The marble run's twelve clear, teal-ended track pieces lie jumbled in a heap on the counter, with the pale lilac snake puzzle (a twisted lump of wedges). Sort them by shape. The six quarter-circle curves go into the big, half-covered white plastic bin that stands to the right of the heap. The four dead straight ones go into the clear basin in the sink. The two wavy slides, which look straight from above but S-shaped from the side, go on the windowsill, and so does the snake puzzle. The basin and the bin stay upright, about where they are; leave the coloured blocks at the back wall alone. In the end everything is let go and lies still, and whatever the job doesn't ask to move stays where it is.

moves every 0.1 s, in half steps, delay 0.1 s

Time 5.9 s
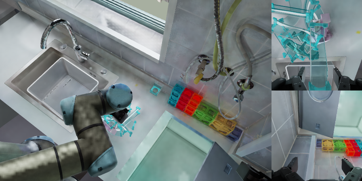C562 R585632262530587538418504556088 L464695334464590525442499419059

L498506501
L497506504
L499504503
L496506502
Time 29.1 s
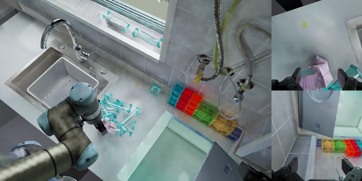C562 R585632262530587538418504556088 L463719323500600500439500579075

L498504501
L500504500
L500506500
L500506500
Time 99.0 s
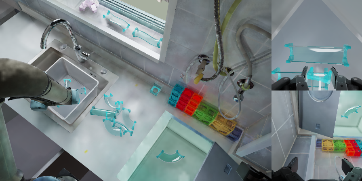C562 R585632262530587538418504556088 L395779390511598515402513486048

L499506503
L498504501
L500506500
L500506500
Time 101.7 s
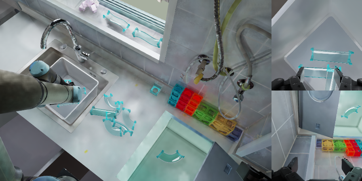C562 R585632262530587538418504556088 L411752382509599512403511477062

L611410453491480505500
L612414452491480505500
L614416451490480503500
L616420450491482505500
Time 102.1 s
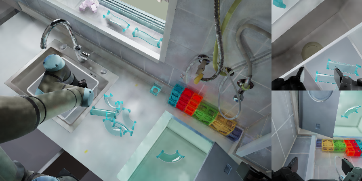C562 R585632262530587538418504556088 L432736374505600507407507465062

L619422451491482505500
L623430455493484504500
L628436455493484504500
L619462460495488503500
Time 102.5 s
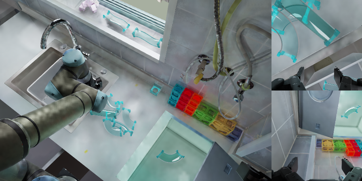C562 R585632262530587538418504556088 L454723365502600502411502454062

L609482467497490504500
L572510479498494501500
L544524489
L512522496
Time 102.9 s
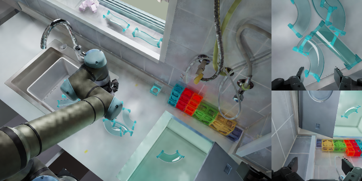C562 R585632262530587538418504556088 L469722361501600501413501450062

L505512497
L499504498
hold
hold
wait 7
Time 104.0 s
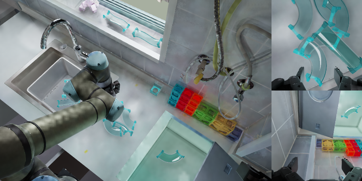C562 R585632262530587538418504556088 L470724360500600500413501450062

L500504500
L500506500
L499506498
L499504498
L500504500
L500506500
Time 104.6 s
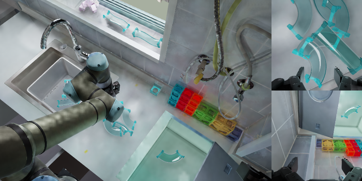C562 R585632262530587538418504556088 L470725360500600500413501450062

L500504500
L500504500
L502504499
L502506499
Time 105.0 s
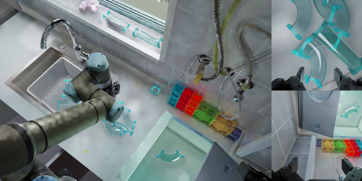C562 R585632262530587538418504556088 L470726360500600500413501450062

L500506500
L500506500
L500504500
L500504500
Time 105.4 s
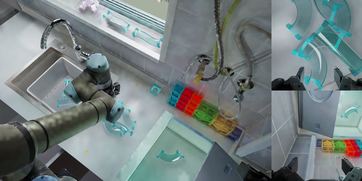C562 R585632262530587538418504556088 L470727360500600500413501450062

hold
L500504500
L500506500
L500506500
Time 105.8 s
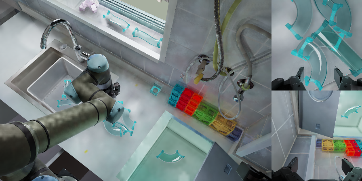C562 R585632262530587538418504556088 L470727360500600500413501450062

L500506500
L500504500
L500506500
hold
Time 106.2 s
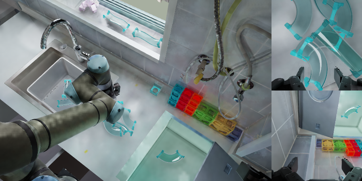C562 R585632262530587538418504556088 L470728360500600500413501450062

L500504500
L500504500
L500506500
L500506500
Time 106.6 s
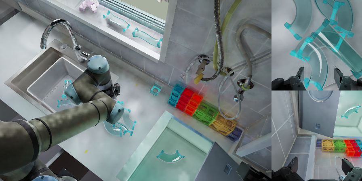C562 R585632262530587538418504556088 L470729360500600500413501450062

L500506500
L500506500
L500506500
hold
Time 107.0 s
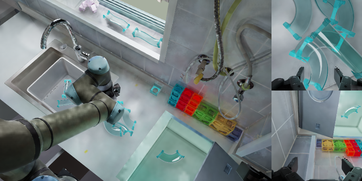C562 R585632262530587538418504556088 L470730360500600500413501450062

L500504500
hold
L500504500
L500504500
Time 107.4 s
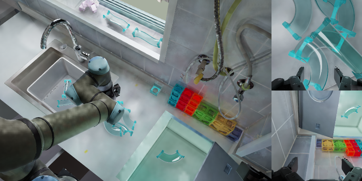C562 R585632262530587538418504556088 L470731360500600500413501450062

L500506500
L500506500
L500506500
L500504500
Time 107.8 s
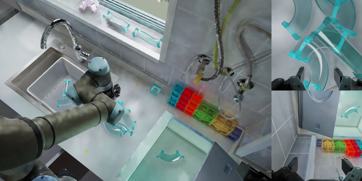C562 R585632262530587538418504556088 L470732360500600500413501450062

L500504500
L500504500
L500506500
L500506500
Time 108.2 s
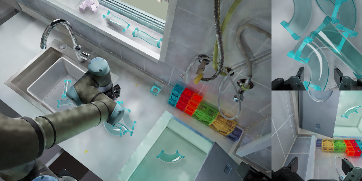C562 R585632262530587538418504556088 L470733360500600500413501450062

L500506500
L500506500
hold
hold
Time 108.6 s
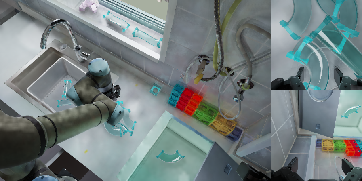C562 R585632262530587538418504556088 L470734360500600500413501450062

hold
hold
hold
L500500500498500501460
L500500500498500501460
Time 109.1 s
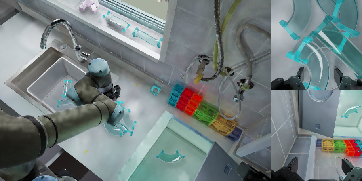C562 R585632262530587538418504556088 L470734360500600500413500450062

L500498500500500500460
L501498502502500499460
L501498502500500500461
L501498502500500500461
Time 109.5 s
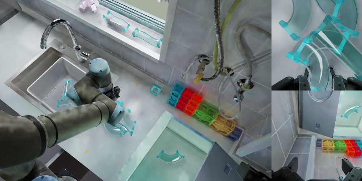C562 R585632262530587538418504556088 L470734360500600500413500450039

L500498500500500500461
hold
L500482500
L501468502
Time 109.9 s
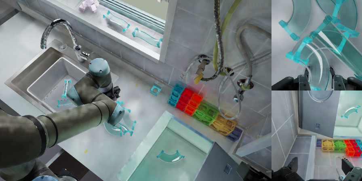C562 R585632262530587538418504556088 L470734360500600500413500450039

L501442502
L501428502
L501424502
L501432502
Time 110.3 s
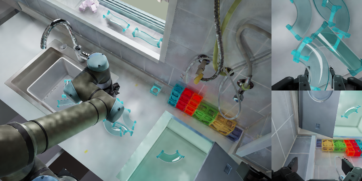C562 R585632262530587538418504556088 L470722360500600500413500450039

L501460502
L501480502
hold
hold
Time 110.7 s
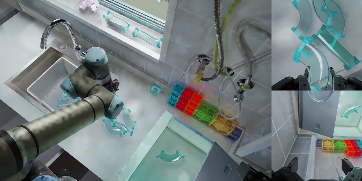C562 R585632262530587538418504556088 L470717360500600500413500450039

L515490486
L528482470498498501490
L556464438496496505490
L570454417494492505490
L590442398494490505490
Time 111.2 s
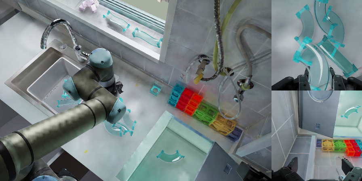C562 R585632262530587538418504556088 L478712350498600498414497448039

L592440395492488506490
L597440390488486508490
L596444388488484508490
L595450387489484510490
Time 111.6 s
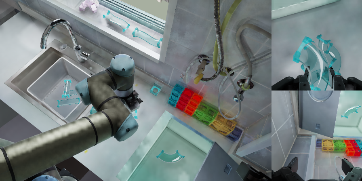C562 R585632262530587538418504556088 L495701331494599491420490441039

L596452384489484510490
L595458382488484513490
L596464379488482513490
L594474380488484513490
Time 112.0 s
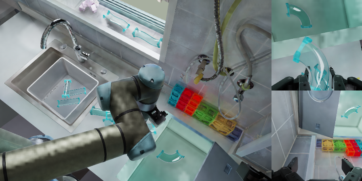C562 R585632262530587538418504556088 L513693309488598483427480434039

L592480381490484512490
L576498394489486510490
L565512404491488509490
L543540422493490508490
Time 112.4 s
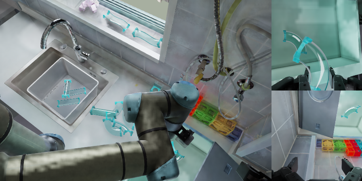C562 R585632262530587538418504556088 L527692289484596475435471429039

L533556432495492507490
L509584451496492506490
L496598462495492507490
L485618471496492509490
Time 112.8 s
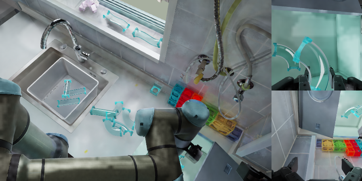C562 R585632262530587538418504556088 L531705279481594472440466427039

L484624472495494507490
L486602482498496505490
L493574490
L499536498
